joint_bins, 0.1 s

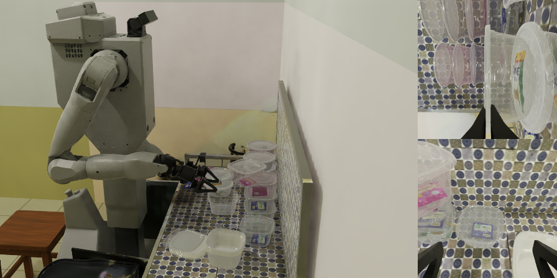R joints 30 -4 -4 125 -4 -27 1, 454 -252 254, 93 0 -37, 1 -100 2, 89. L joints -32 25 -23 -98 -70 21 -33, 354 183 102, 100 -7 -1, -1 1 -100, 5. Camera 599 -1747 996, -11 93 -34, 99 11 0

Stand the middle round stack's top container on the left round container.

128 128 128 128 128 128 128 252 128 128 128 128 128 128 128 123
